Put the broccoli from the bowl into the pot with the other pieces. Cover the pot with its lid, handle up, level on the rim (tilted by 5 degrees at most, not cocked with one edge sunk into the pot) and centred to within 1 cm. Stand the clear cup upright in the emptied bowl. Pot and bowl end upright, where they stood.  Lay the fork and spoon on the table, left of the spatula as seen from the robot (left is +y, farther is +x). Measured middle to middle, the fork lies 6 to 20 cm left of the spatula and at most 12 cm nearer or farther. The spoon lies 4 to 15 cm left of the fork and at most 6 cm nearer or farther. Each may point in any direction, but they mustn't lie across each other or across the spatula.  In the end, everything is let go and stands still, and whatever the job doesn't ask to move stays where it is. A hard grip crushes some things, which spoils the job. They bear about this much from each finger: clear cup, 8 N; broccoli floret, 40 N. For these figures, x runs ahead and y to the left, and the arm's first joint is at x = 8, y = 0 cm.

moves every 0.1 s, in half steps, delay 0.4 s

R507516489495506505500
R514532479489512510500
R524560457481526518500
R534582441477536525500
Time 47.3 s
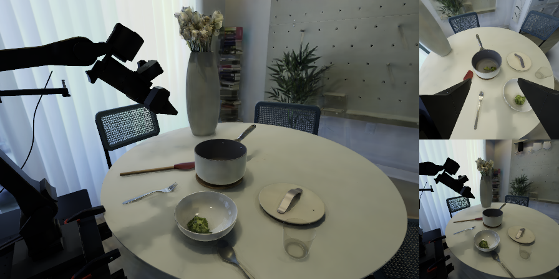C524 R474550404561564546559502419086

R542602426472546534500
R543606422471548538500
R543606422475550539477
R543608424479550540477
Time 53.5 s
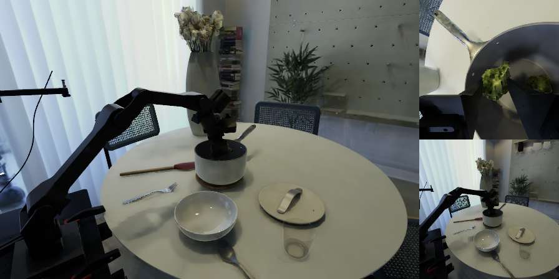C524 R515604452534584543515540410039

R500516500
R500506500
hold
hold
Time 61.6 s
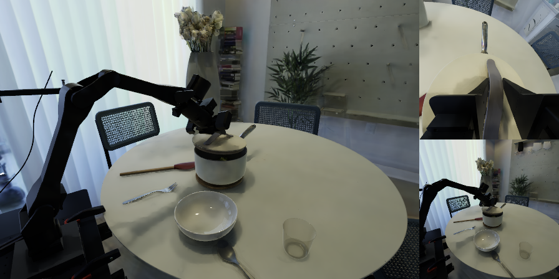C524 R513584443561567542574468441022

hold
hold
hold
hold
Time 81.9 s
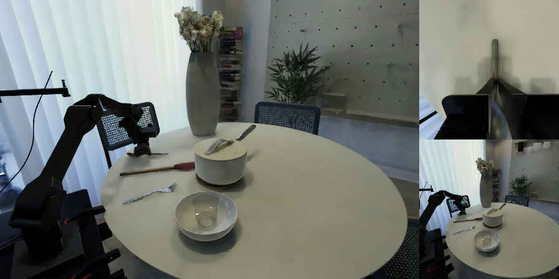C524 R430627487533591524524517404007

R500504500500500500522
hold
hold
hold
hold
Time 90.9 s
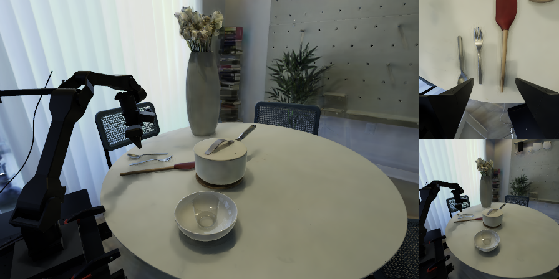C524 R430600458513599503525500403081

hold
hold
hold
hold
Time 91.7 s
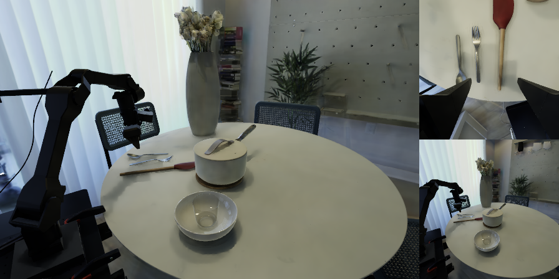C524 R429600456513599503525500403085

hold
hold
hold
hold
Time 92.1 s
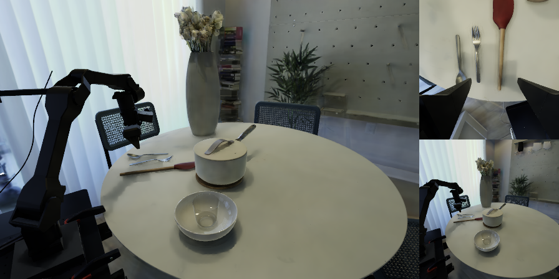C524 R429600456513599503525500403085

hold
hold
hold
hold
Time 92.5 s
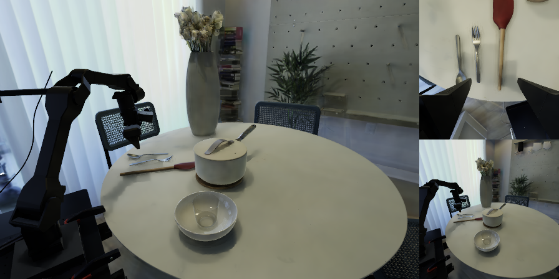C524 R429600456513599503525500403085

done
